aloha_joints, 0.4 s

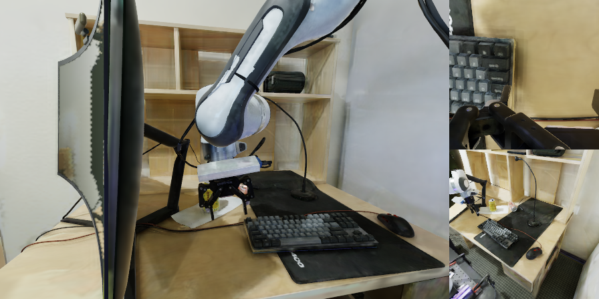R joints 32 25 4 -118 -12 137 47, 472 311 91, -1 -15 -99, 7 99 -15, 86. Camera 17 399 355, 97 -16 -16, -16 -99 1
[0.552, 0.428, 0.068, -2.064, -0.216, 2.386, 0.824, 0.98]

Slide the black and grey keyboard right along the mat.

[0.535, 0.492, 0.052, -2.113, -0.249, 2.494, 0.833, 0.30]
